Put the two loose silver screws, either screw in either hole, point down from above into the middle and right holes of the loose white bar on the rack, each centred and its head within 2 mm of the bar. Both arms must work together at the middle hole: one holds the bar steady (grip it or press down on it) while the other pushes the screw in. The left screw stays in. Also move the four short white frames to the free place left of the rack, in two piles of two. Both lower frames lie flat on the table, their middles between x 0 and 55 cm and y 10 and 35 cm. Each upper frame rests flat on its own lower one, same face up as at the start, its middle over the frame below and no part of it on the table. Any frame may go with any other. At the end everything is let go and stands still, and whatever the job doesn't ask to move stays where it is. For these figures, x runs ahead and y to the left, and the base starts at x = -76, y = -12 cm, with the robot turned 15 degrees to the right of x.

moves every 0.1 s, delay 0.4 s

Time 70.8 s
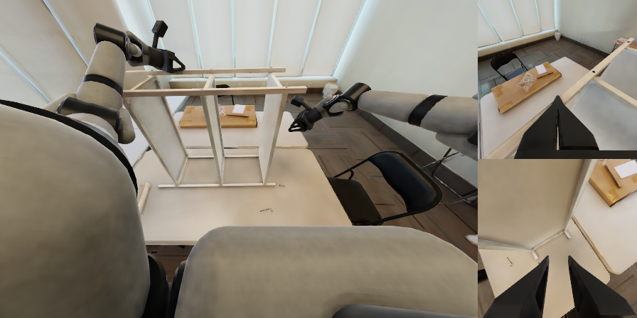C545 R559592389447579531548497588032e603526290 L440532418558540571577501437000e436531299

R502555472497491493500 L500496500
R498555473498491493500 L500496500
R491553474499491493500 L500496500
R485548481499492495500 L500497500
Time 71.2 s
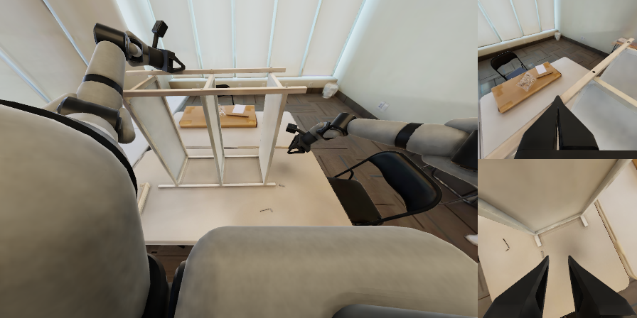C545 R561617377451585519534499594032e604535290 L440532418558540571578500437000e436531299

R484543488500493496500e490529505 L500497500
R489531498501497498500e491525503 L500498500
R493523503
R498512507
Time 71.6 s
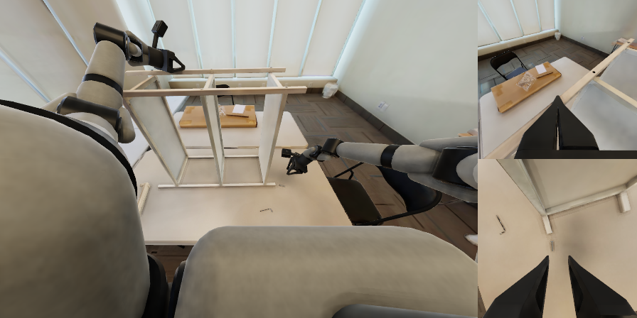C545 R562642364460591508522501598032e603544290 L440532418558540571578500437000e436531299

R498503510503500501500 L500499500
R496496510503500501500
R496493509503500501500 L500500500
R497493508 L501501500
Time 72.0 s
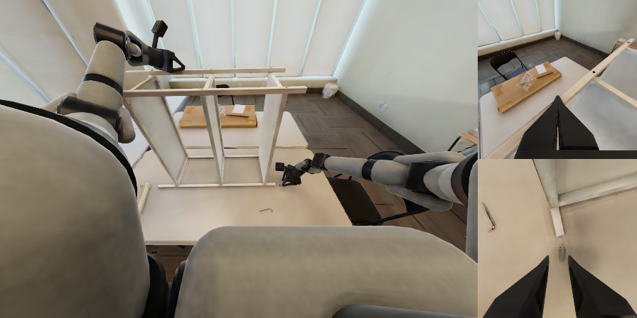C545 R560657359463593503518504598032e600554291 L440532418558540571578500437000e436531299

R498493508
R497493508 L500502500
R497493508
R498494507 L500502500
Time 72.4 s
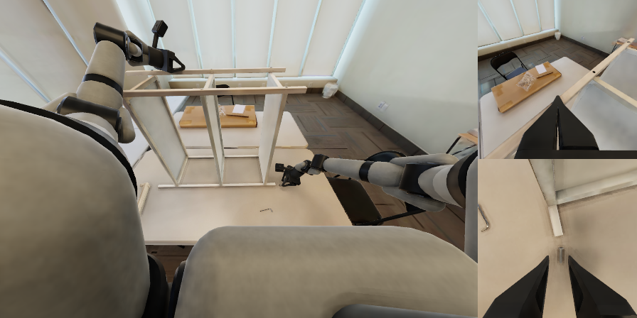C545 R560659360462593504517503598032e599556291 L440532418558540571578500437000e436531299

R499496504 L501502500
R499497503 L501502500e502496501
R499497502 L500503500e502495501
R499497502 L499503500
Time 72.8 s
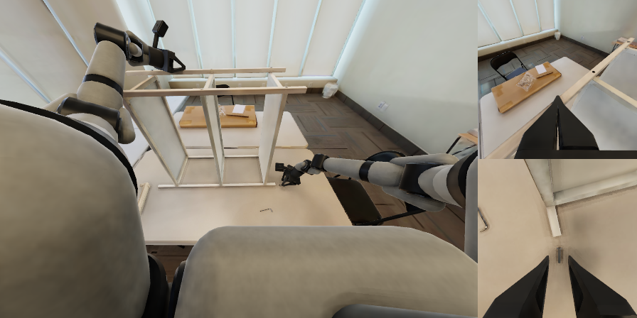C545 R559658360462592505518502598032e599556291 L440532418558540571577501437000e436531299

R501498501 Le504497502
L500502500
L500501500
Le504498503
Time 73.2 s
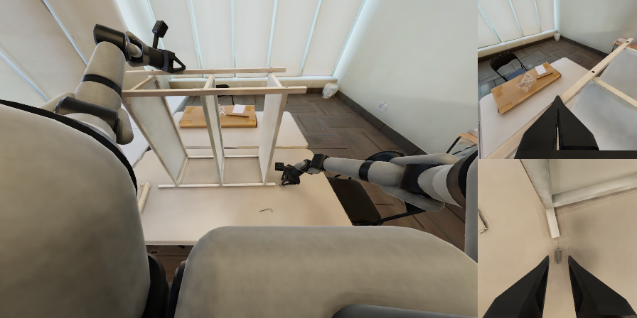C545 R559658361462592506518501598032e599556292 L440532418558539571577501436000e435531299

R500500500
R500501500 L499500500
R498504500500501500500
R497506500
R497507499 L499499500
R498508498499501499500
R498508499500502499500
R498506499
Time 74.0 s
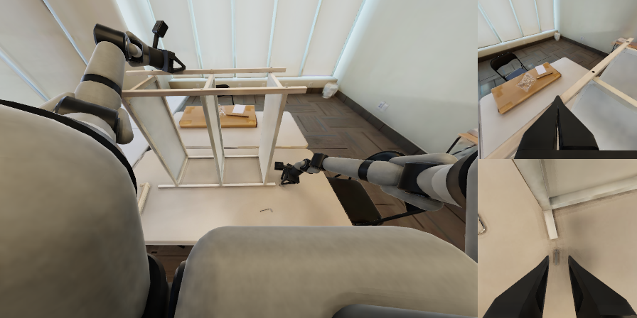C545 R558658362462592507518500598032e598556292 L440532418558539571577501436000e435530299

R500506498
R502505498 L499498500
R501506498 L499498500
R500508498 L499498500
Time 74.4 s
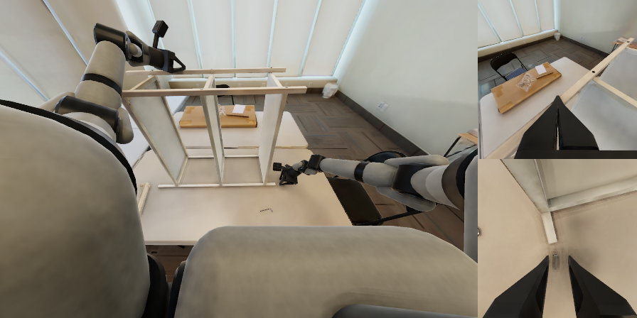C545 R557660363462592508519499598032e597557292 L440532418558539571577501437000e436530299

R500509498 L499498500
R500508497 L499498500
R499507498 L499498500
R500506498 L499498500
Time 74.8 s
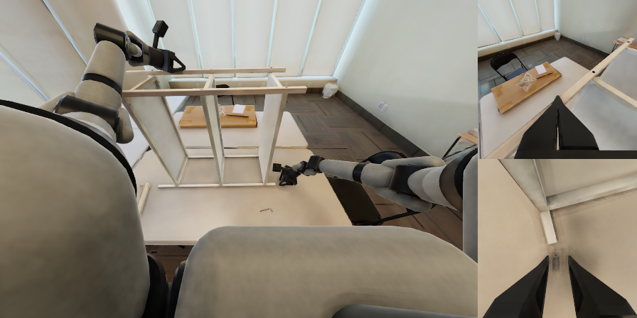C545 R557662363463592508519499598032e596559293 L440532418558540571577501437000e436530299

R500506498 L499497500
R500507498 L499497500
R500507498 L499498500
R500500500
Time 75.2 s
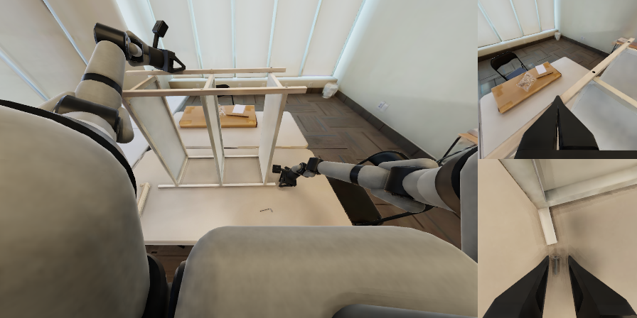C545 R557664362463592508520499598032e595560293 L440532419558540571578501437000e436530299

R500500500 L500498500
R500500499 L500498500
R500499498 L500498500
R500499497 L501498500
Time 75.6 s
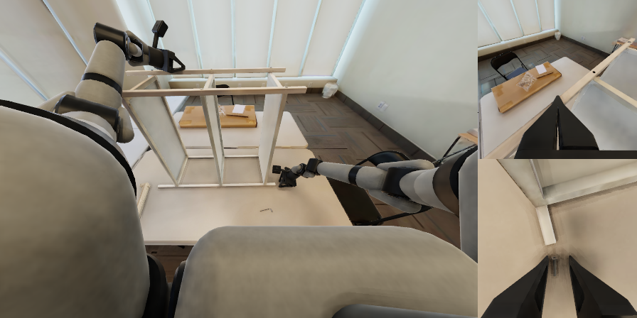C545 R557665363462592508520499598034e595561293 L440532419558540571578500437000e436530299

R501500497 L501498500
R500500498500500500467 L501498500
R500500498500500500467 L501498500
R500500498500500500483
R501501497499500500493
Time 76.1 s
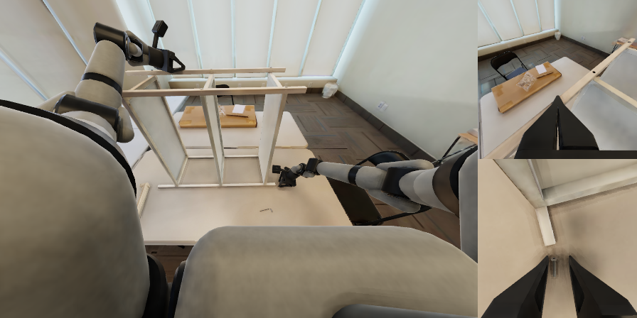C545 R557665363462592508519499598033e594561293 L440532419558540571578500437000e436530299

R502500498500500500493
R502500498500500500493 L501499500
R502495499
R500489499 L500500500
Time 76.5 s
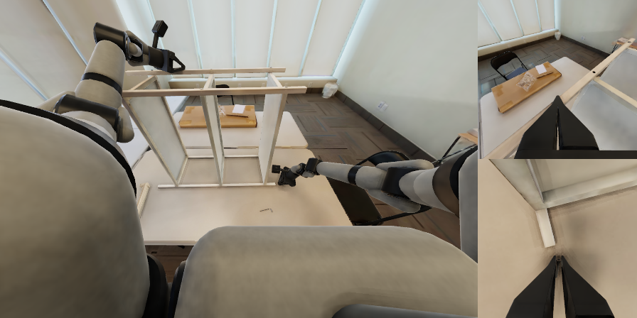C545 R556665363462592509519499598009e594561293 L440532419558540571578500437000e436530299

R506487492499491500493
R515487487500482500493 L500501500
R524492480499476499493
R526498475498474499493
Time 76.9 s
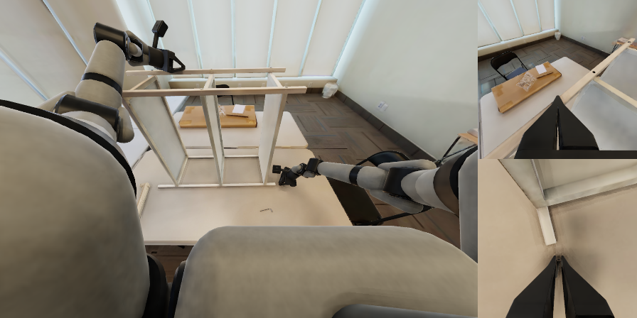C545 R557664362462592508519499598009e595560293 L440532419558540571578500437000e436530299

R520505481498481499493
R513509489499489499493 L500501500
R504508494499495500493
R497506496
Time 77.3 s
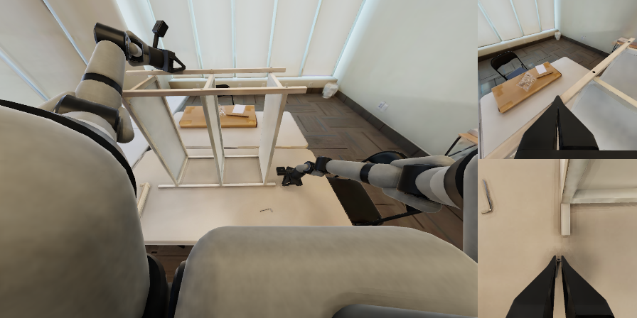C545 R561660357460592498492499600009e599557291 L440532419558540571578501437000e436530299

R495502498
R498500499
R499500499499499500525
R499500499499499499525
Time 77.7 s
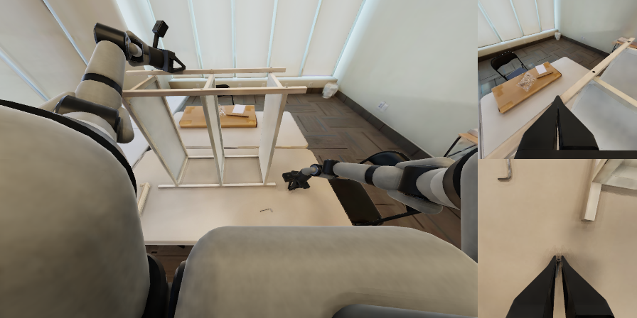C545 R568663353462592492479500598009e599557291 L440532419558540571578501437000e436530299

R499500499500499500519
R498499499
L500500500
hold
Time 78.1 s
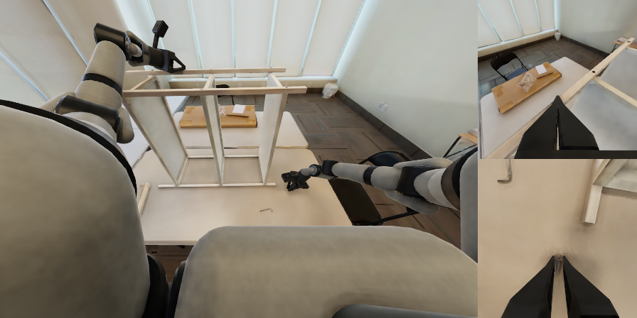C545 R567663353462592491478500598021e598558291 L440532419558540571577501437000e436530299

L500499500
R501495500
R501489500
R500486501502500491500
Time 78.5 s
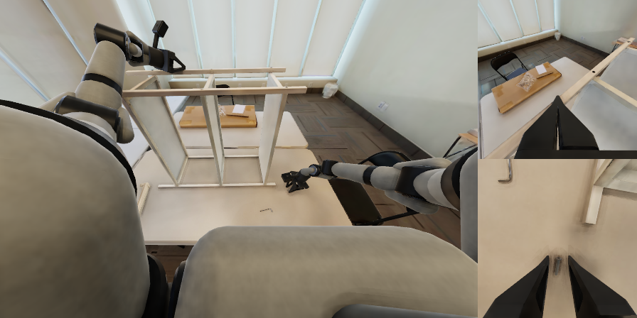C545 R567663353462592491478500597032e599558291 L440532419558540571577501437000e436530299

R503485502503501482500
R500485506506500479500 L500498500
R500488508508500476500
R500491505507500475500 L499498500
R493491505507498476500 L499497500
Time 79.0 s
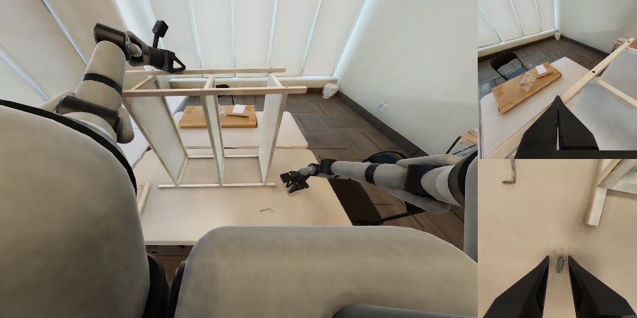C545 R567661351471595491478502597032e599554291 L440532419558540571577501437000e436530299

R492495504506498479500 L499497500
R493497505505499481500e480507512 L500497500
R495501502502499489500
R494505499 L500498500
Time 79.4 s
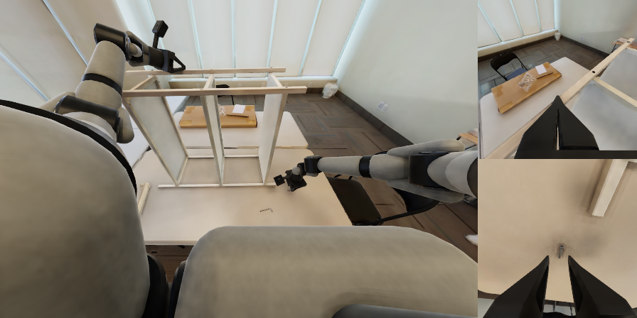C545 R569659352506600500479502598032e597548294 L440532419558539571578501437000e436530299

R498504497
R503502498
R502500499
R502499499
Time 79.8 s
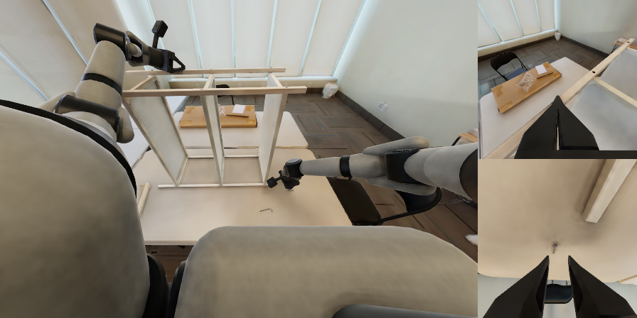C545 R566658354527596507478499597032e590550298 L440532419558539571578500437000e436530299

R502499499 L500499500
R502500499
hold
L501500500
hold
L501501500
L501502500
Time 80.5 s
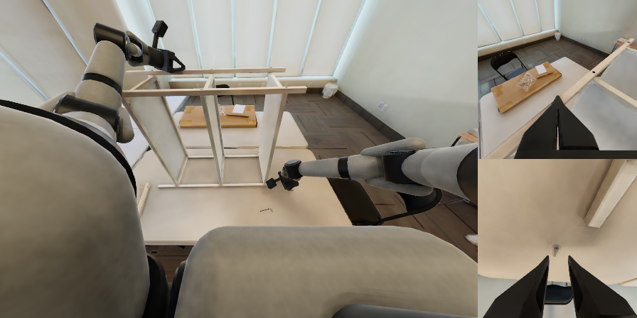C545 R566659354527596506478500597032e590551298 L440532419558540571578500437000e436530299

R501502499501505500500
R501505499501509500500
R501507498501511501500
R496506501501506502500
R496506502
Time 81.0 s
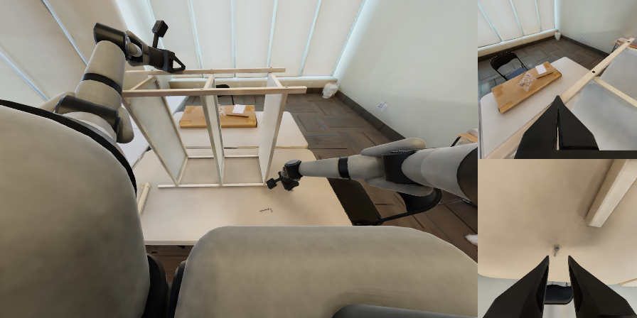C545 R567659353528596506478500598032e590551298 L440532418558540571578501437000e436530299

R497504502
R497503503
R495503504
R496504504
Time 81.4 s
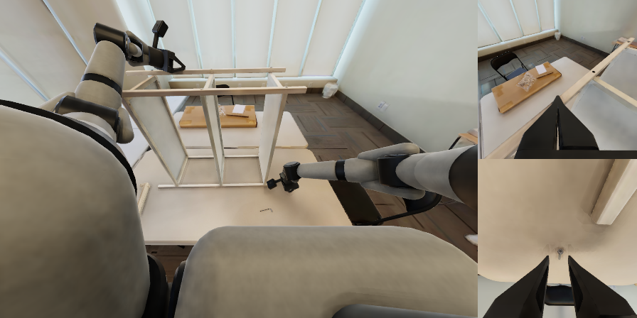C545 R568662352528596503488500599032e589554298 L440532418558540571577501437000e436530299

R496504503
R497503504 L500500500
R497503504
R497503504
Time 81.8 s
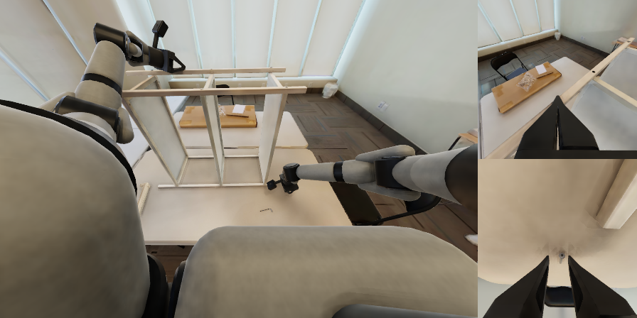C545 R568664351528596502489501599032e588556298 L440532418558540571577501437000e436530299

R500500500500500500500
hold
hold
hold
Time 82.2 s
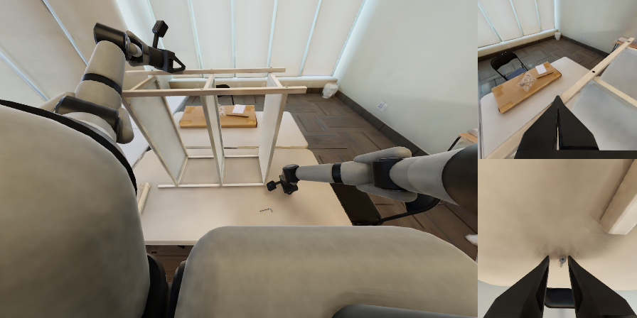C545 R568666351528596502489501599031e588557298 L440532418558540571577501437000e436530299

R499500500500500500470
R499500500500500500470
R499499501500500500484
R499500500500500501493 L499499500
R499500500500500501493
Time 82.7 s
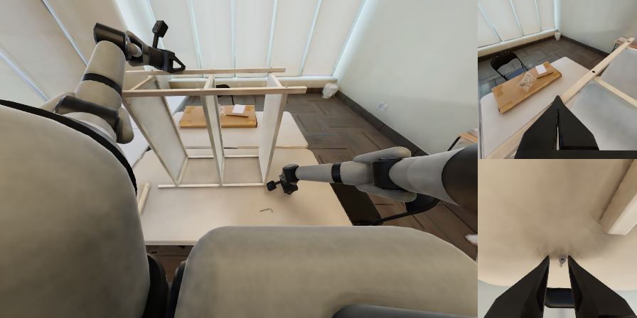C545 R568666351528596502489501599024e588557298 L440532418558540571577501437000e436530299

R499500499500500500493 L500498500
R499497499 L500498500
R499494499 L500498500
R500486501 L500497500
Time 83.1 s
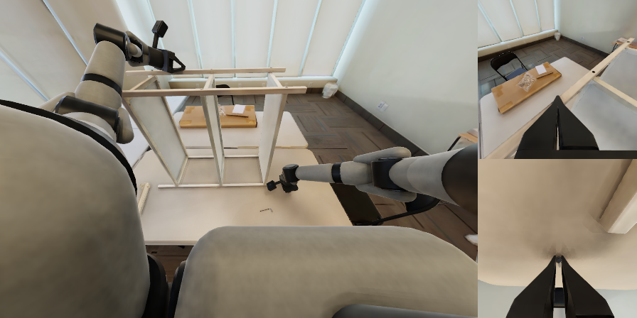C545 R568666352528596502489501599008e588557298 L440532418558539571577501437000e436530299

R500480501 L500497500
R504481502 L500496500
R505486501 L500496500
R503493498 L500496500
R502497498 L500496500
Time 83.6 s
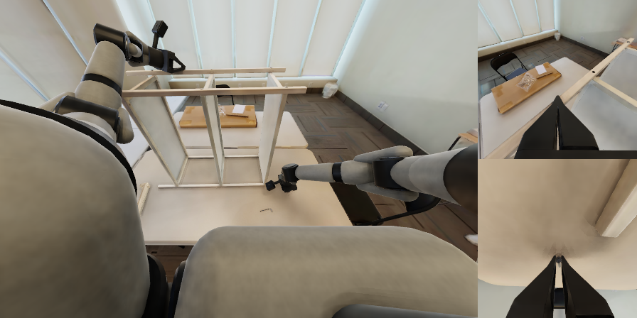C545 R566663351527596502488501599008e588556298 L440532418558539571577501437000e436530299

R503497499 L500496500
R502497499 L500496500
R502497499 L500496500
R502497499 L500497500
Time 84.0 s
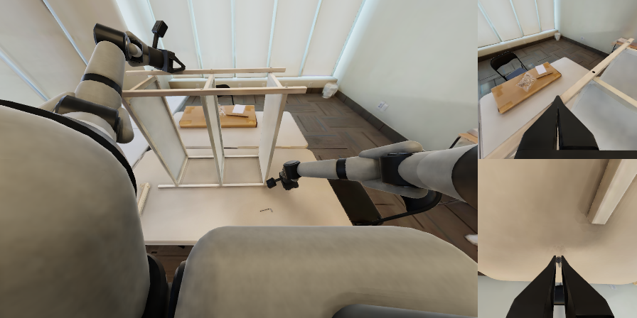C545 R567660352528596503488500599008e589553298 L440532418558539571578500437000e436530299

R502497499 L500497500
R501498500 L500497500
L500498500
hold
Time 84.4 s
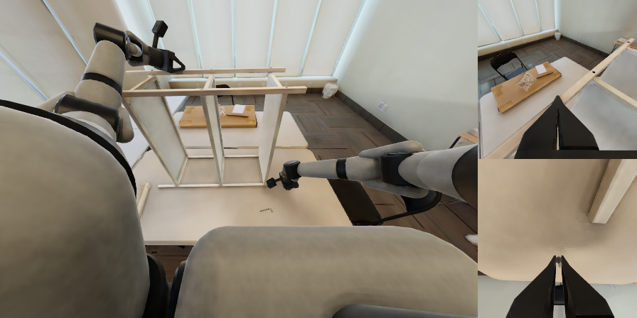C545 R567660352528596503488501599008e589553298 L440532418558540571578500437000e436530299

hold
R506495503500502501493 L500499500
R512490506501503502493
R527477515503507504493 L500500500
R535467524504511506493 L500501500
R533454534506514507493
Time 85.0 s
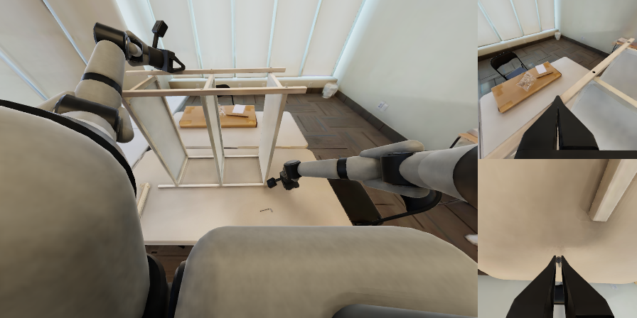C545 R568659352528596502489501599008e590552297 L440532418558540571578500437000e436530299

R523448537506514508493
R506444539507513510493 L500502500
R497443540507513510493 L500502500
R491443537507512510493 L500502500
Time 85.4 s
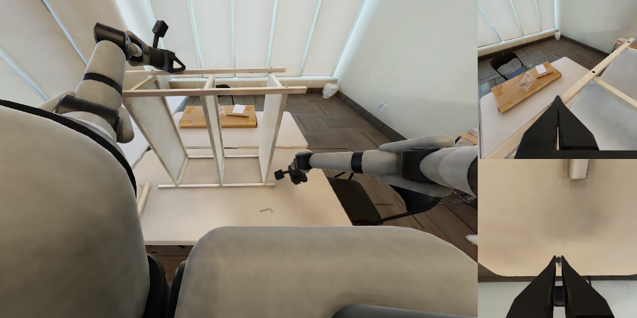C545 R578650358522598501502498600008e595546295 L440532418558540571578501437000e436530299

R489443535507511510493
R489441533508511511493
R489440532508511511493
R487439529509509512493
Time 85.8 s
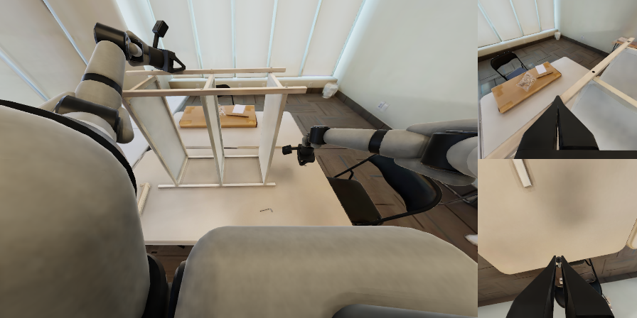C545 R580628373508599507522491597008e598537295 L440532418558540571577501437000e436530299

R486439527509509512493
R484439525510509511493
R481437524510508510493 L500500500
R477437522511506510493
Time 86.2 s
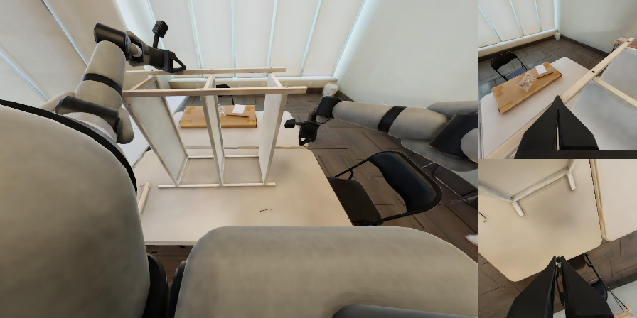C545 R575604386494598517539487591008e598531296 L440532418558540571577501437000e436530299

R473436521512506510493e496495505
R473437517512506510493e496497505
R471439516512505510493
R471442513511504510493
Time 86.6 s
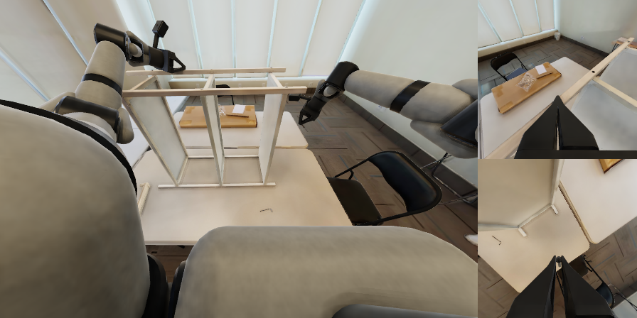C545 R569580395481593530553484583008e597525296 L440532418558540571577501437000e436530299

R468440512512503511493
R465437511513503511493 L499499500
R463439510512503511493
R454449509510501512493 L499498500
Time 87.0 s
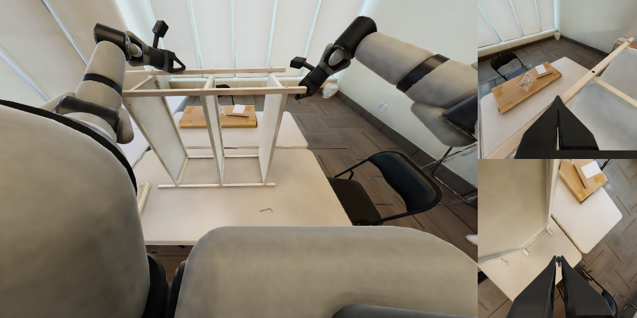C545 R558554401470584546563481575008e595523298 L440532418558540571577501437000e436530299

R446455508510500513493 L499498500
R438469507508500513493 L499497500
R433480506506499513493 L499497500
R428493505503498514493 L499497500
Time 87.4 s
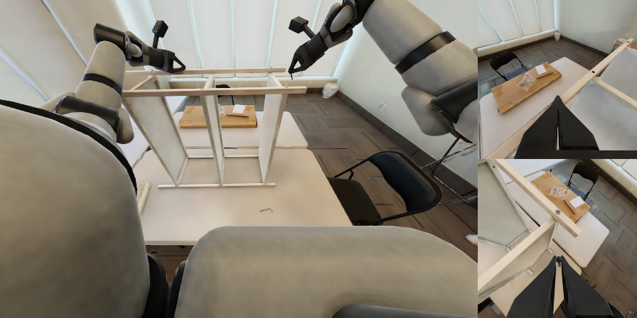C545 R545530405460569560570481569008e589522302 L440532418558539571577501437000e436530299

R427498504502499514493 L499497500
R429501504502500514493 L500496500
R429503503501500513493 L500496500
R435505503501501512493 L500497500
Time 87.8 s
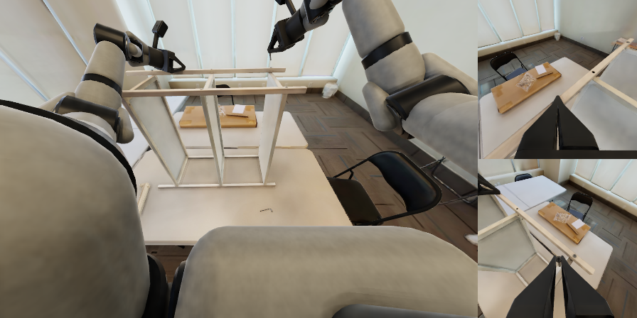C545 R521516407448553567573486567008e576527309 L440532418558539571577500437000e436530299

R441503504501502512493 L500497500
R460503504501502509493 L500498500
R476503503500501505493 L500498500
R493501504
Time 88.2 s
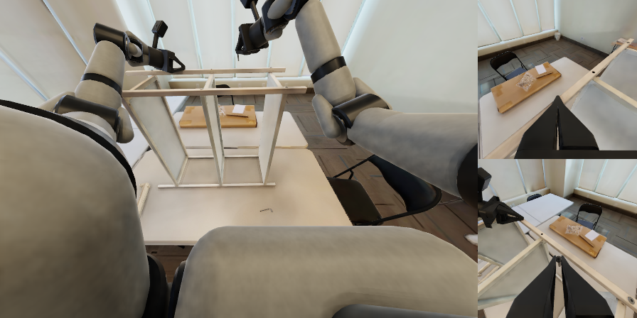C545 R492517408439542567574498568008e557535314 L440532418558540571578500437000e436530299

R501501504
R503498504
R503498504 L501499500
R503499503
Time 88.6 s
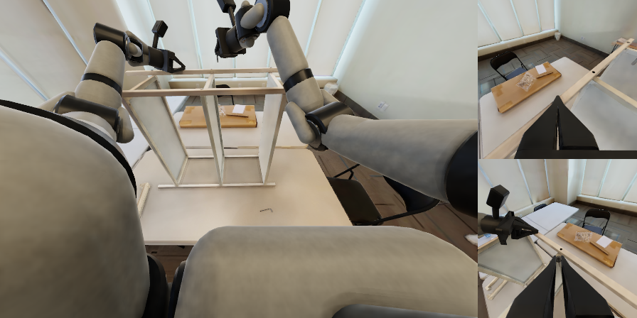C545 R477518407435535567573505568008e546538314 L440532418558540571578500437000e436530299

R503499503
R501498502 L502501500
hold
Le502496501
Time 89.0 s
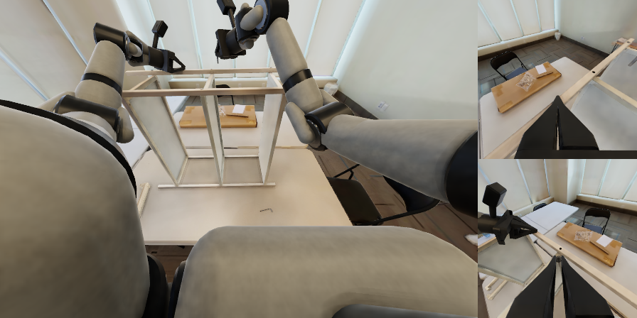C545 R477519408435536567573506568008e546538314 L440532418558540571578500437000e436530299

Le502496501
hold
hold
hold
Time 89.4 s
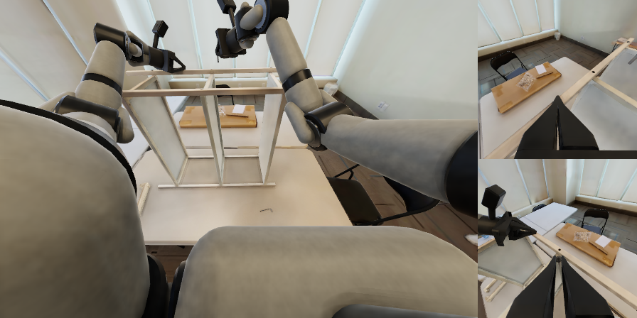C545 R477518408436535568574505567008e545538314 L440532418558540571577501437000e436530299

R498500503 L499501500
R496500505
R491499510
R485495513
R480495514
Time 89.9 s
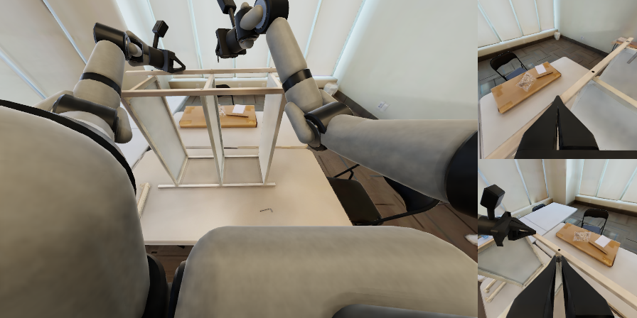C545 R477519409436535569574505567008e545538314 L441532418558540571577501436000e435530299

R478495515501499500493
R480496513
R480497509
R484499502
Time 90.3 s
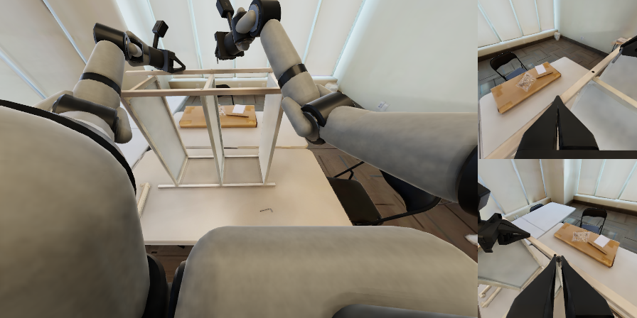C545 R475520415438536570576506565008e541532313 L441532418558540571577501437000e435530299

R488501495
R494501496 L500500500
R503503501 L500499500
R508502504
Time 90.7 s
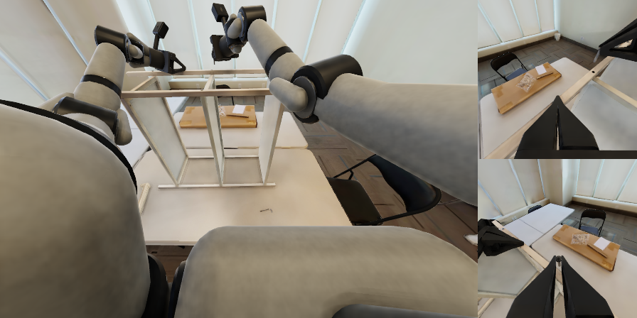C545 R470523422439535571577505564008e532519309 L441533418558539571577501437000e435530299

R505501502 L498499500
R501498500 L498499500
R501497500 L498498500
R502497500 L498498500
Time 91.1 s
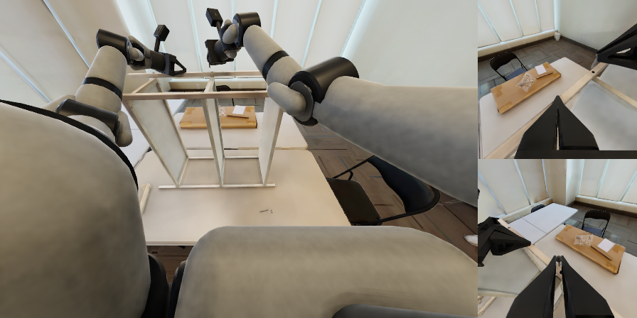C545 R470528419437535570575505566008e535523307 L445538417559539570577500436000e437535298

R501497500 L498498500
R501497500 L499498500
L499498500
L500497500
L500497500
L499497500
